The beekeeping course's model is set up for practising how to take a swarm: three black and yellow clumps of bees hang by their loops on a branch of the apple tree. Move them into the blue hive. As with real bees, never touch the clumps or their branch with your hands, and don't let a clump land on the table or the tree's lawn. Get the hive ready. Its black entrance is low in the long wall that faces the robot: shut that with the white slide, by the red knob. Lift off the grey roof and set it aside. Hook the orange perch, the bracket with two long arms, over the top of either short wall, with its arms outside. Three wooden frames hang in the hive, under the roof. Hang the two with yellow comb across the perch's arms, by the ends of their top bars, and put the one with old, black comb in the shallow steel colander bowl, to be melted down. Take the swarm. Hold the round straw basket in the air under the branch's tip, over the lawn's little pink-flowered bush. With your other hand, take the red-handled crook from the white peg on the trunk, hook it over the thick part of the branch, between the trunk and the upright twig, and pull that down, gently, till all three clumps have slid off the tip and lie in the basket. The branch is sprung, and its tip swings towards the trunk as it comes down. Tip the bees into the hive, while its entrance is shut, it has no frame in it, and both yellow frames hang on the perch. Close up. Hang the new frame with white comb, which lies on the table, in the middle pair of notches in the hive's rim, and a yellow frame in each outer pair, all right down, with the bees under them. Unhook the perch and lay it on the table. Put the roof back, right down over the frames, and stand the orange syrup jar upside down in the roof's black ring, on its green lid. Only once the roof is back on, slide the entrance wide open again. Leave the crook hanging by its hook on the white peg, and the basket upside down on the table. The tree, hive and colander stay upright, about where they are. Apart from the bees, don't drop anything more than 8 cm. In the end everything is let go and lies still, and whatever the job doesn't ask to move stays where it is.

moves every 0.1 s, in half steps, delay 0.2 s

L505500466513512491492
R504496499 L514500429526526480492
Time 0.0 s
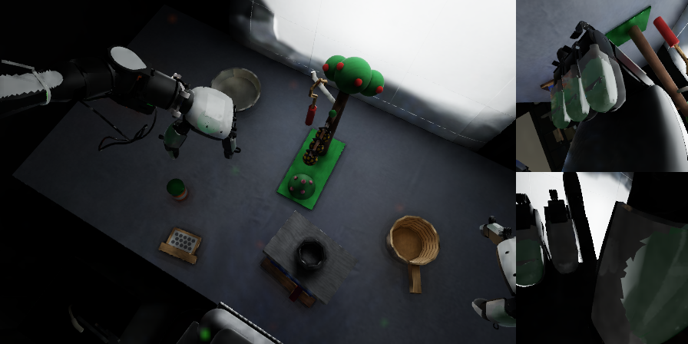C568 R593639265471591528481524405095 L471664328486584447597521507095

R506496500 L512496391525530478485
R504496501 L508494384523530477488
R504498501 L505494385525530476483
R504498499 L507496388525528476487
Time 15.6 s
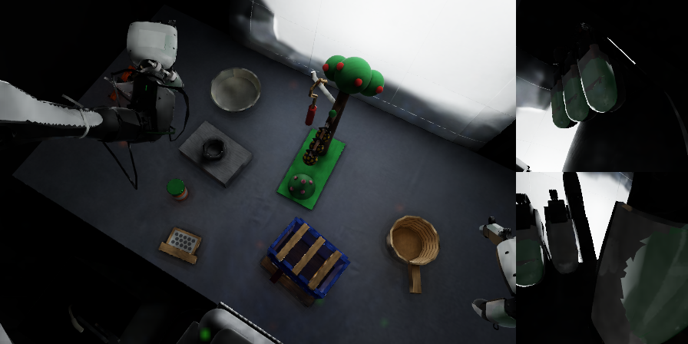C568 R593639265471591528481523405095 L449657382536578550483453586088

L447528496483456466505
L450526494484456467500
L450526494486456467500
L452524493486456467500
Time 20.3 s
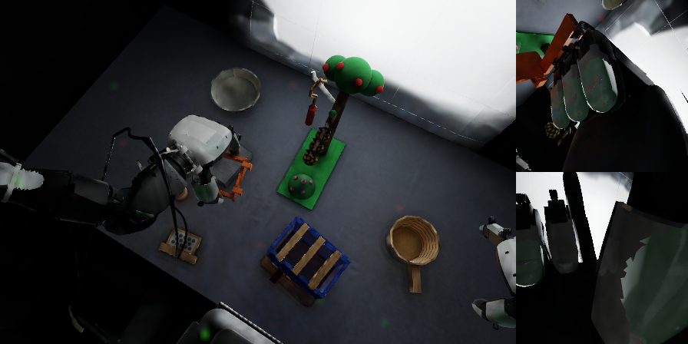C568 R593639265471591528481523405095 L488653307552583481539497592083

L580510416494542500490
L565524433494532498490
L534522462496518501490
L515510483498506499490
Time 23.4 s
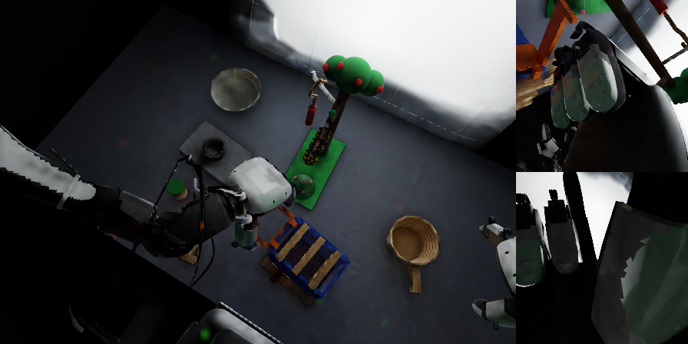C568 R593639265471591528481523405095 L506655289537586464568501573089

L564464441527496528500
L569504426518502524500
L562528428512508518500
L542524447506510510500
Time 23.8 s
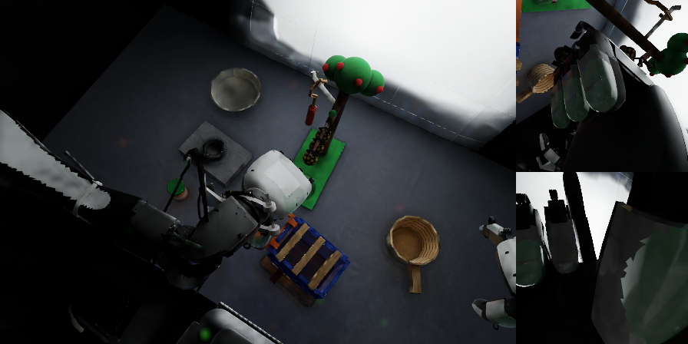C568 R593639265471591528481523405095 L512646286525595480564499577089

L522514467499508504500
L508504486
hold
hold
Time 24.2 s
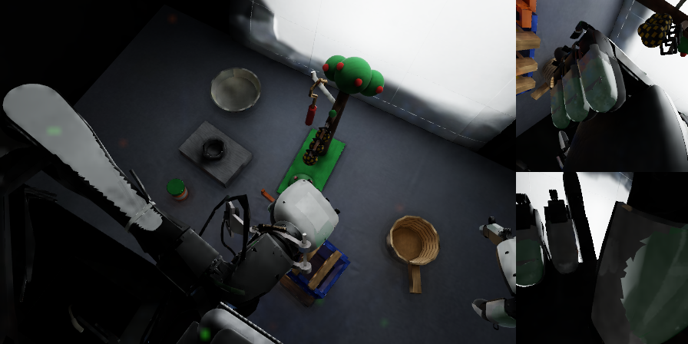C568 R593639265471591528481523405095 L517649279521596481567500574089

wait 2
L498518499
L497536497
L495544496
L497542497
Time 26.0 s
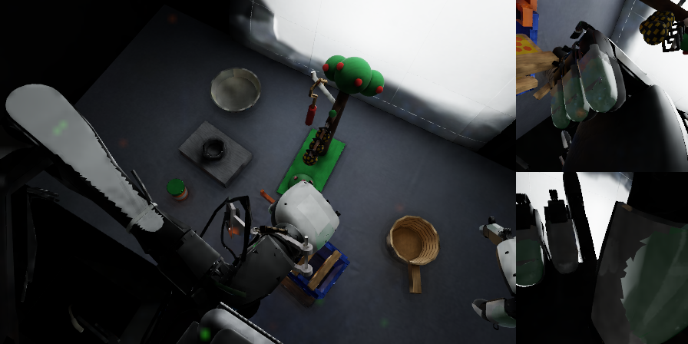C568 R593639265471591528481523405095 L517644278520596481569500572083

L412442519509522474490
L394438539514516466490
L411450587518506466490
L424460628522502465490
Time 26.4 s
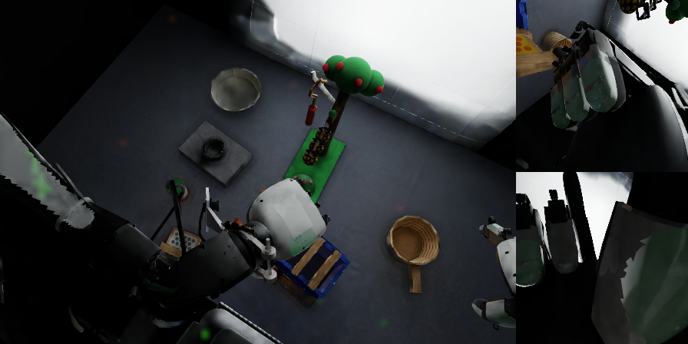C568 R593639265471591528481523405095 L509636276531593478578488561083

L443464638526520474490
L456472635532538488490
L465476586535550508490
L473478538536558520490
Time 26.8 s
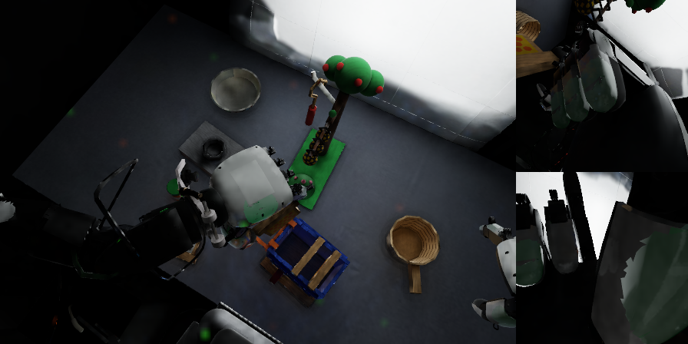C568 R593639265471591528481523405095 L507628290551584479578466552083

L477488500536556535490
L482494482536550543490
L496536491508526544490
L510580501487504546490
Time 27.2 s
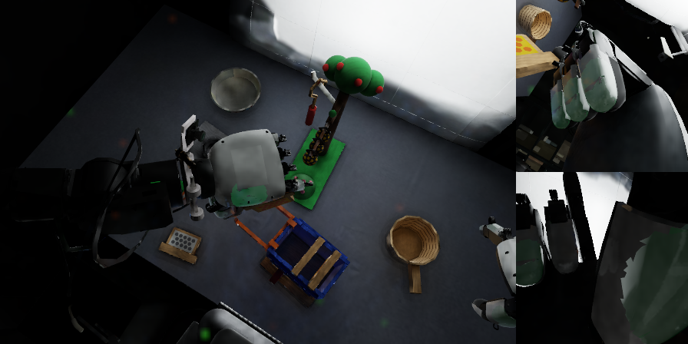C568 R593639265471591528481523405095 L503626290527595482596475514083

L514596516494498538490
L520598510494498529490
L517568505500502516490
L515534500506508508490
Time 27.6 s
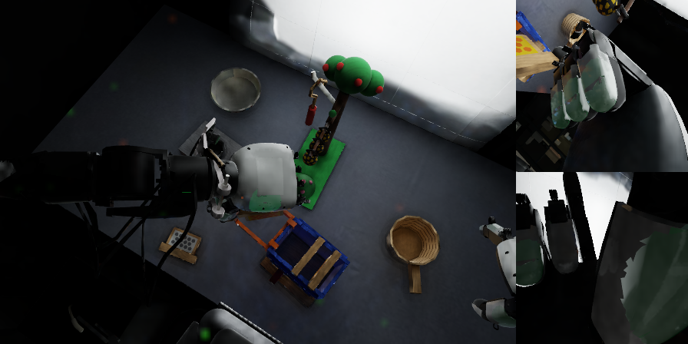C568 R593639265471591528481523405095 L504641291506595471598499518083

L510508494504506501490
L505500495
hold
hold
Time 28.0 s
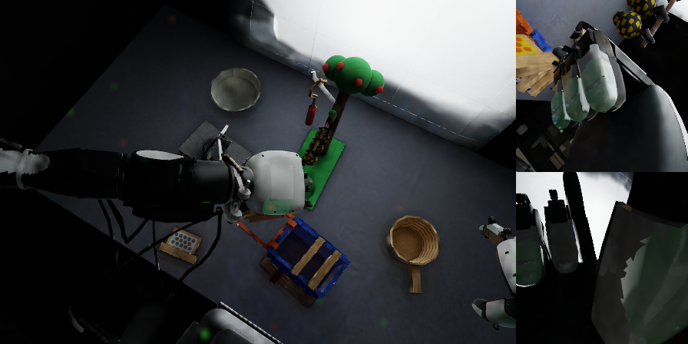C568 R593639265471591528481523405095 L505643291503596473599501516083

hold
hold
L500512500
L498526499
L497536503503498503490
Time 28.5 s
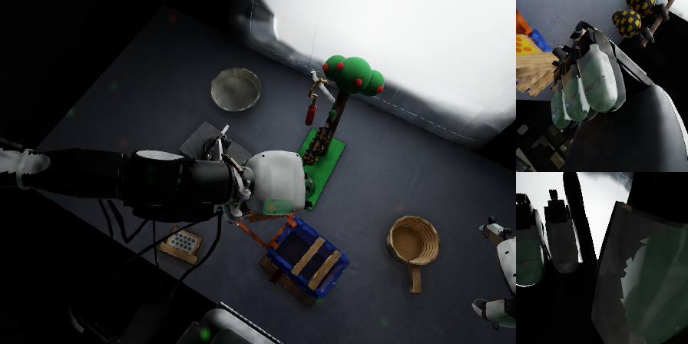C568 R593639265471591528481523405095 L505643291505596471599500517083

L498536508508496502490
L501524502508474502490
L502516499508452502490
L507510491506440502490
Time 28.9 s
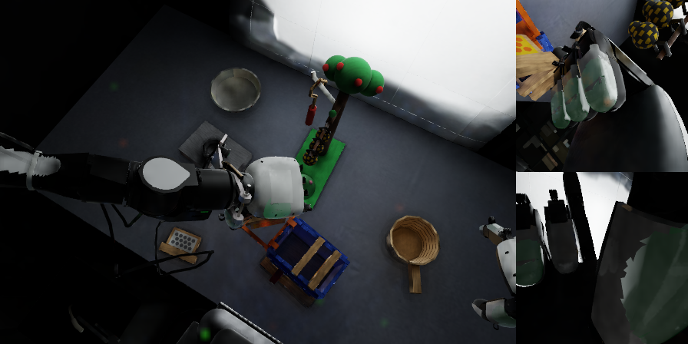C568 R593639265471591528481523405095 L505649291507595471596501527083

L510508480502436501490
L511512476500440500490
L514514473500446500490
L515524475499472502490
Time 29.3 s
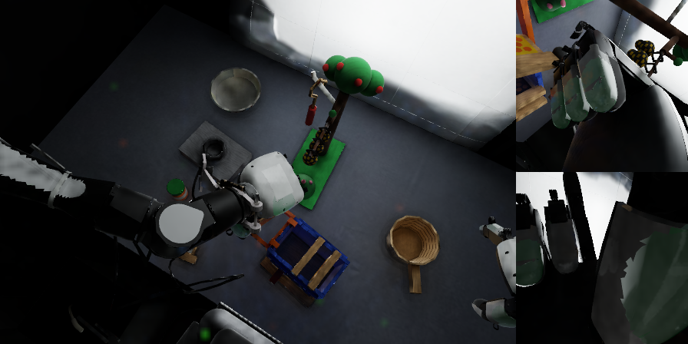C568 R593639265471591528481523405095 L504651292518596479574501567083

L515534477
L508536486
L501528496
L501516498
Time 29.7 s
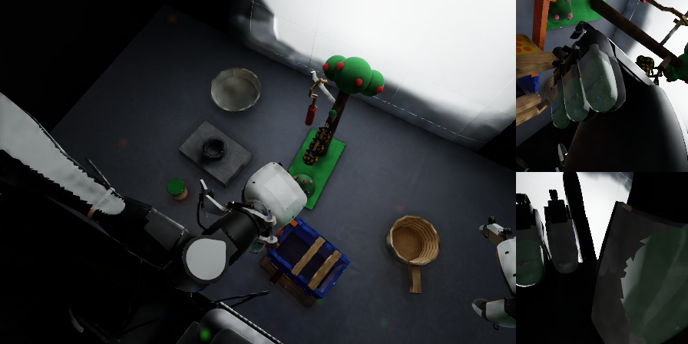C568 R593639265471591528481523405095 L506656288520596481566501575083

L500506500
hold
hold
hold
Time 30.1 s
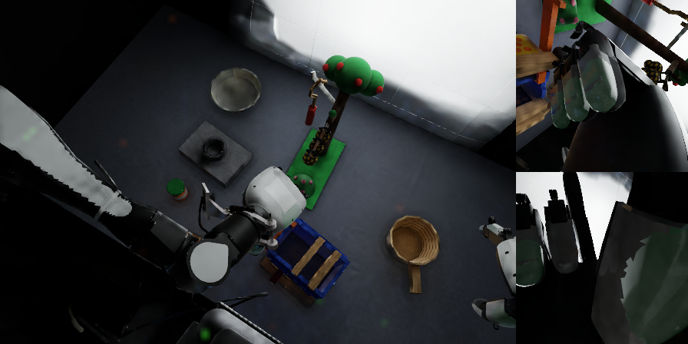C568 R593639265471591528481523405095 L506658288520596481566501575083

L499500502500500500515
L499500502500500500515
L499500502500500500512
L500500500500500500507
L500500500500500500506
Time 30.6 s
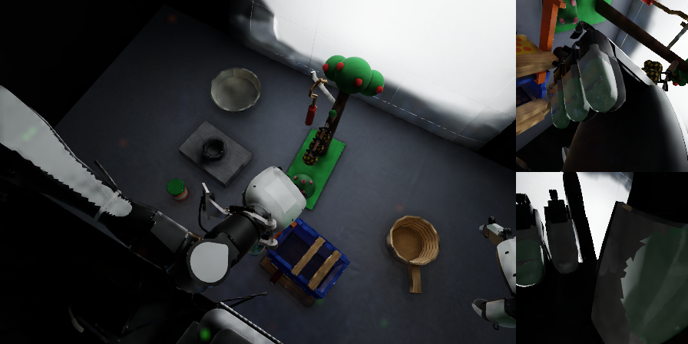C568 R593639265471591528481523405095 L506658288520596481566501575087

L500500500500500500505
L500500500500500500505
L500476500
L500450500
L524444480512498487500
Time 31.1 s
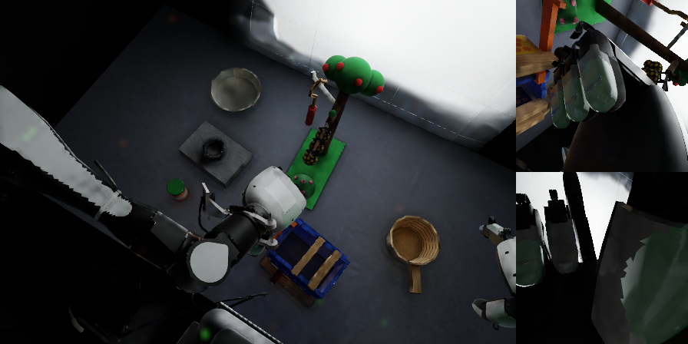C568 R593639265471591528481523405095 L506657288519596481566502575089

L546450461523498477500
L569468430521504479500
L587482404512508480500
L596492396486510492500
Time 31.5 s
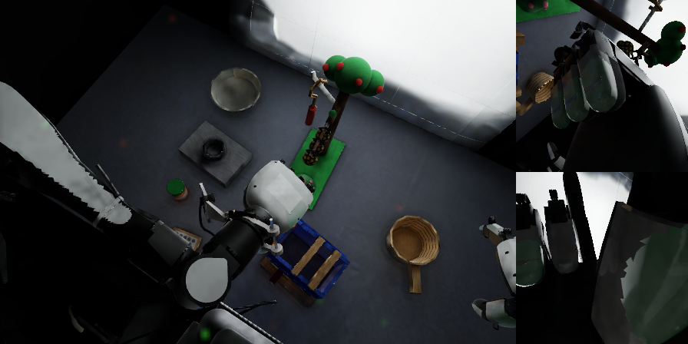C568 R593639265471591528481523405095 L514646284531595497562483577089

L596498394463510504500
L578510422467508507500
L556524447478506506500
L527522470489504503500
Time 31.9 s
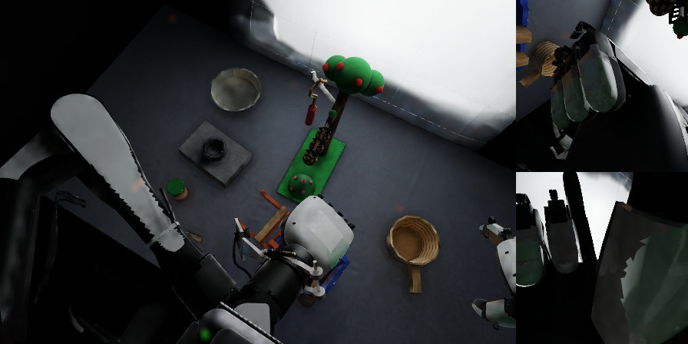C568 R593639265471591528481523405095 L529647269529593479565496576089

L510510486
L502502494
hold
hold
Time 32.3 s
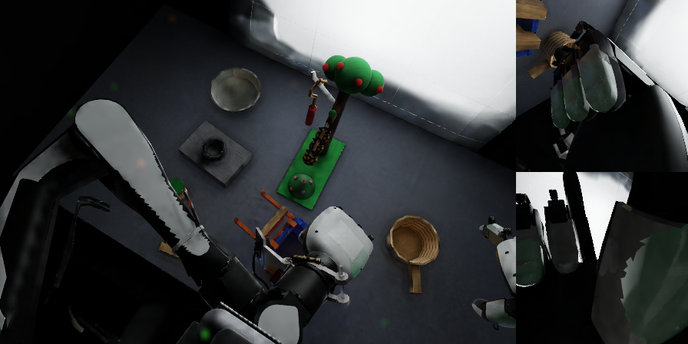C568 R593639265471591528481523405095 L531650267528593476566500575089

L501520498
L501538498
L499544498
L499540498
L501522498499500502475
